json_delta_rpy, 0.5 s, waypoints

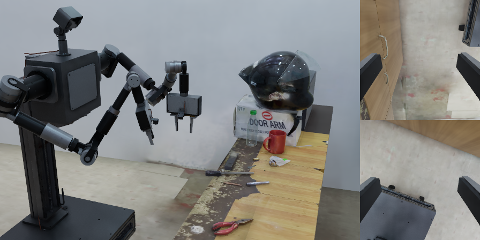R 520 -38 130, 24 10 -97, 37 -93 -1, 61. L 630 75 151, 0 0 -100, -100 -1 0, 61. Base. Camera 1258 -1622 857, -33 88 -34, 93 36 0

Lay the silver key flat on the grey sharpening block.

{"right": {"position": {"x": -0.1, "y": 0.1, "z": 0.0}, "rotation": {"roll": 0.1, "pitch": 0.1, "yaw": 0.1}, "grip": 0.73}, "left": {"position": {"x": 0.2, "y": 0.1, "z": 0.1}, "rotation": {"roll": 0.1, "pitch": -0.1, "yaw": 0.0}, "grip": 0.73}, "base": {"forward": 24.2, "left": 0.0, "turn_left": 0.0}}
